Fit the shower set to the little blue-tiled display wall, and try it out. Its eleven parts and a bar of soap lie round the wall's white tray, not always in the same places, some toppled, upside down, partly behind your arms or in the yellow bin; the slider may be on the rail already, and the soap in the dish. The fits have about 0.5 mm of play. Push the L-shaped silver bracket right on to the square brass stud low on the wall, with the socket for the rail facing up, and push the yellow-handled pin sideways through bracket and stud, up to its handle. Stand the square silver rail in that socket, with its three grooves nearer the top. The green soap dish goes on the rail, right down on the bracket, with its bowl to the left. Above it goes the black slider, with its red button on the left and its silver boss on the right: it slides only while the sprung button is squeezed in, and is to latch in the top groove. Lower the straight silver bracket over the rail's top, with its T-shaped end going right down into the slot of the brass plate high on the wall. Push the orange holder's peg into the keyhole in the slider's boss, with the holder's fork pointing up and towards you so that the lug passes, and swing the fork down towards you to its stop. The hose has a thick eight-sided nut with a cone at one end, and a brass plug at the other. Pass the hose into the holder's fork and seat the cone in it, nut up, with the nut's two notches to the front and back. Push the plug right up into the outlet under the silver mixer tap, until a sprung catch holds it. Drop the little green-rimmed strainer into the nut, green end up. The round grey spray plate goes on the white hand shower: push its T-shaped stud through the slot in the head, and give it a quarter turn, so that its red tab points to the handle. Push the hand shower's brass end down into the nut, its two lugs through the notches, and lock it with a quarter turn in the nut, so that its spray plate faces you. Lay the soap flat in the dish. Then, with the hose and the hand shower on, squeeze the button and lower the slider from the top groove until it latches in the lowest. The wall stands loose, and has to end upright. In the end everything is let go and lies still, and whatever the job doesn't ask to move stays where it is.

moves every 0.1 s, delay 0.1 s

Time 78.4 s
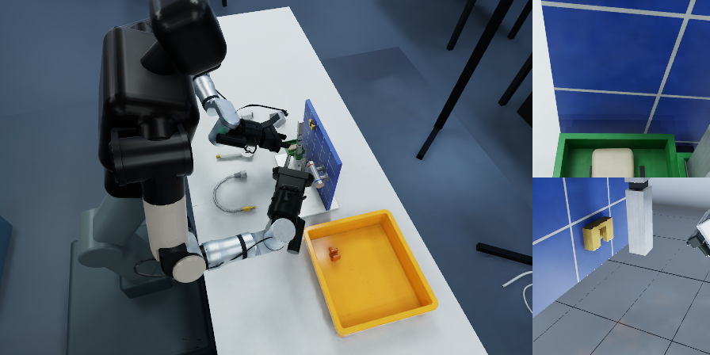C554 R523720428526486596403496526036e448712347 L519753475585549519525493404035e435702518

L472517553502500503509
L475519552501500503500
L475520554503500504500
L475519553503500504500e474478519
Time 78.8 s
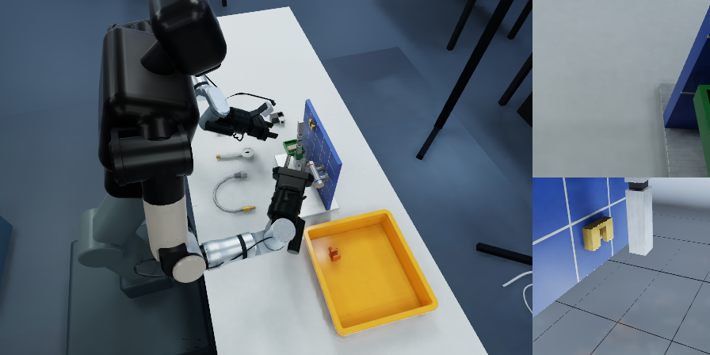C554 R523720428526486596403496526036e448712347 L508759495583552519526495403047e425693530

L476518552502500503500e476481515
L476518552502499503500
L481515544502499503500
L485511535
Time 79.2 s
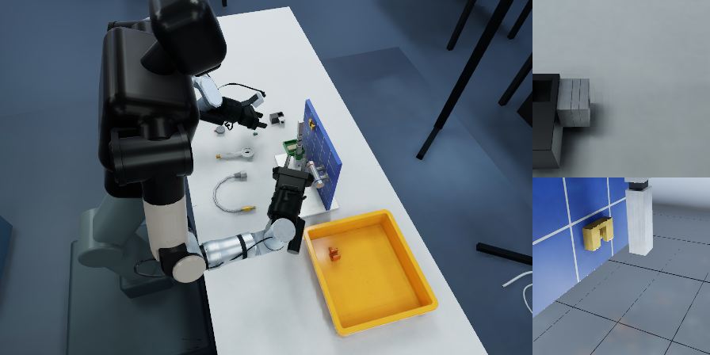C554 R523720428526486596403496526036e448712347 L499767515581555521526499403047e417685536

L490507524501500501500
L492505518
L497502508
L499500504
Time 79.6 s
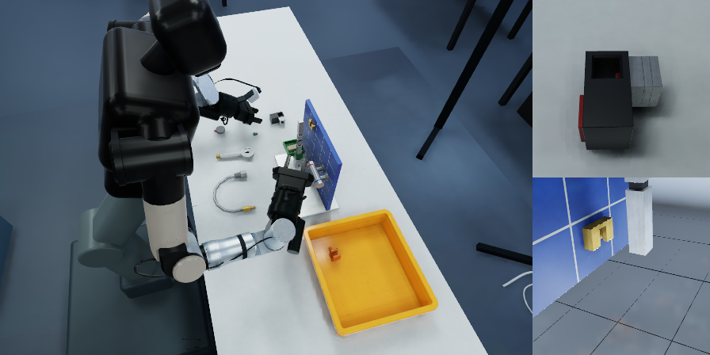C554 R523720428526486596403496526036e448712347 L495770524580556521526500403047e415682538

hold
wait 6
L508503502
L515506504500499501500
L525509505500498500500
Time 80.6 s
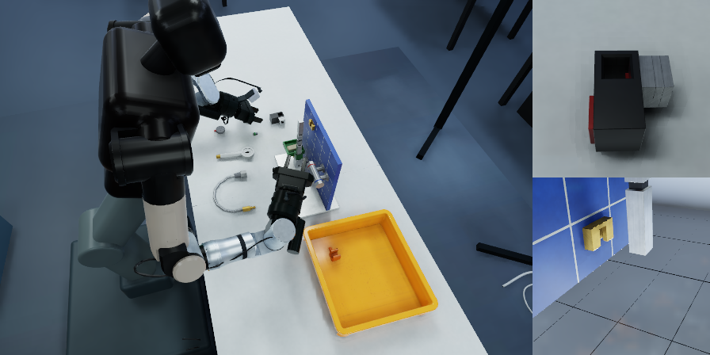C554 R523720428526486596403496526036e448712347 L496771526579557522527500404047e416683537

L531512506500497499500
L530513507
L527513506
L520511505
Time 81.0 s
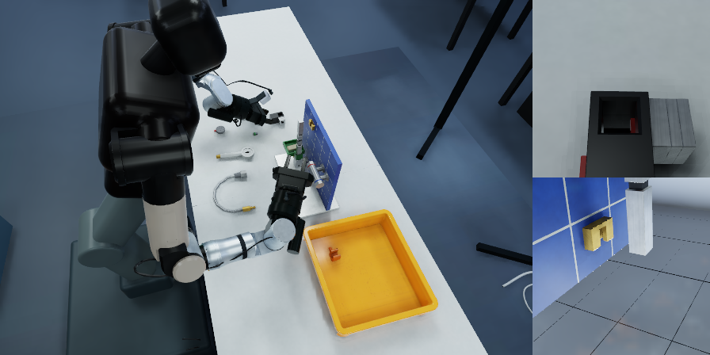C554 R523720428526486596403496526036e448712347 L507777529578557524529500404047e422688534

L515507503
L508503501500500500460
L503500499500500500460
L501500499500500500467
